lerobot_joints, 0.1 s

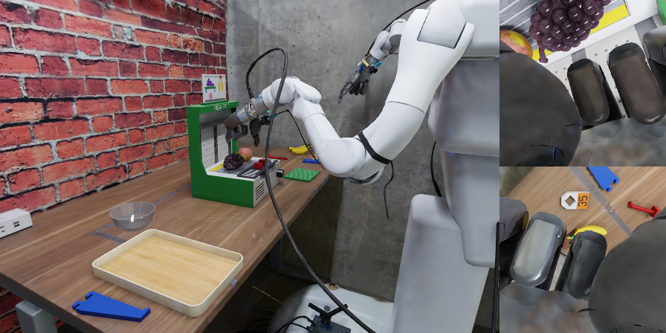R joints -150 -56 108 -134 47 -63 20, 319 -529 325, 30 49 -82, -27 87 42, 94, tips -33 -104 249, -34 -216 249, -3 -137 150, 18 -140 143, 34 -152 127. L joints 39 21 37 -124 81 43 -53, 559 45 186, 12 -24 -96, 95 32 4, 87, tips -57 118 239, -59 219 238, -19 146 142, 0 150 132, 19 159 122. Camera 42 970 418, 45 -85 -28, -88 -47 0
{"right_j1.pos": -150.3, "right_j2.pos": -55.7, "right_j3.pos": 107.5, "right_j4.pos": -133.7, "right_j5.pos": 46.7, "right_j6.pos": -62.5, "right_j7.pos": 20.2, "right_grip.pos": 100, "right_thumb_x.pos": -33.0, "right_thumb_y.pos": -104.3, "right_thumb_z.pos": 248.9, "right_index_x.pos": -34.1, "right_index_y.pos": -216.4, "right_index_z.pos": 249.1, "right_middle_x.pos": -3.4, "right_middle_y.pos": -137.3, "right_middle_z.pos": 150.1, "right_ring_x.pos": 18.3, "right_ring_y.pos": -139.9, "right_ring_z.pos": 142.7, "right_little_x.pos": 34.0, "right_little_y.pos": -151.7, "right_little_z.pos": 126.8, "left_j1.pos": 39.5, "left_j2.pos": 21.0, "left_j3.pos": 36.5, "left_j4.pos": -124.1, "left_j5.pos": 80.7, "left_j6.pos": 43.4, "left_j7.pos": -53.1, "left_grip.pos": 92, "left_thumb_x.pos": -57.2, "left_thumb_y.pos": 117.6, "left_thumb_z.pos": 239.2, "left_index_x.pos": -59.5, "left_index_y.pos": 218.5, "left_index_z.pos": 237.7, "left_middle_x.pos": -19.1, "left_middle_y.pos": 145.7, "left_middle_z.pos": 141.9, "left_ring_x.pos": -0.1, "left_ring_y.pos": 150.4, "left_ring_z.pos": 131.5, "left_little_x.pos": 18.9, "left_little_y.pos": 159.0, "left_little_z.pos": 122.3}

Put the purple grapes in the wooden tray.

{"right_j1.pos": -150.3, "right_j2.pos": -55.7, "right_j3.pos": 107.5, "right_j4.pos": -133.7, "right_j5.pos": 46.7, "right_j6.pos": -62.5, "right_j7.pos": 20.2, "right_grip.pos": 100, "right_thumb_x.pos": -33.0, "right_thumb_y.pos": -104.3, "right_thumb_z.pos": 248.9, "right_index_x.pos": -34.1, "right_index_y.pos": -216.4, "right_index_z.pos": 249.1, "right_middle_x.pos": -3.4, "right_middle_y.pos": -137.3, "right_middle_z.pos": 150.1, "right_ring_x.pos": 18.3, "right_ring_y.pos": -139.9, "right_ring_z.pos": 142.7, "right_little_x.pos": 34.0, "right_little_y.pos": -151.7, "right_little_z.pos": 126.8, "left_j1.pos": 36.6, "left_j2.pos": 21.5, "left_j3.pos": 33.2, "left_j4.pos": -119.9, "left_j5.pos": 74.5, "left_j6.pos": 39.8, "left_j7.pos": -52.0, "left_grip.pos": 96, "left_thumb_x.pos": -57.1, "left_thumb_y.pos": 117.7, "left_thumb_z.pos": 239.2, "left_index_x.pos": -59.4, "left_index_y.pos": 218.4, "left_index_z.pos": 237.7, "left_middle_x.pos": -19.1, "left_middle_y.pos": 145.7, "left_middle_z.pos": 141.9, "left_ring_x.pos": -0.1, "left_ring_y.pos": 150.4, "left_ring_z.pos": 131.5, "left_little_x.pos": 18.9, "left_little_y.pos": 159.1, "left_little_z.pos": 122.3}
